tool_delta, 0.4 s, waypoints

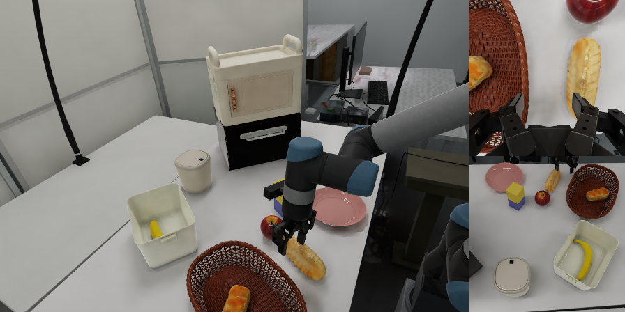R 92 631 534, -11 99 -10, 80 15 57, 62. Camera 758, -5 53 85, 100 10 0

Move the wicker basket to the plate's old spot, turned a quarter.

R509471534530502499501
